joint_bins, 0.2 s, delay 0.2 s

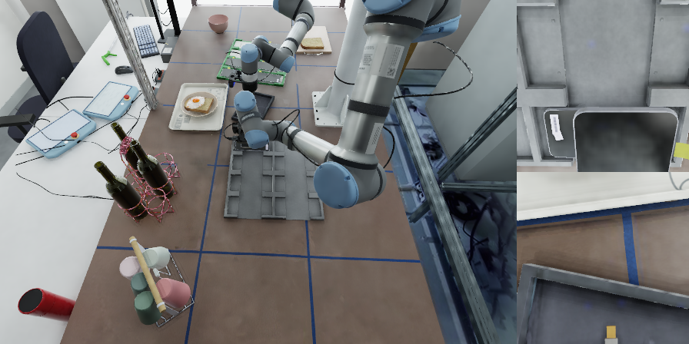R joints 28 -34 69 -84 107 77, 457 27 37, 1 0 -100, -12 -99 0, 18. L joints -43 -105 -94 -131 -128 -159, 443 279 87, -1 -36 -93, 100 -1 0, 76. Camera 369 1127 995, 3 -58 -82, -100 -4 -1

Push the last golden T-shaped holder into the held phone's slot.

128 128 127 129 128 128 52 128 128 128 128 128 128 104
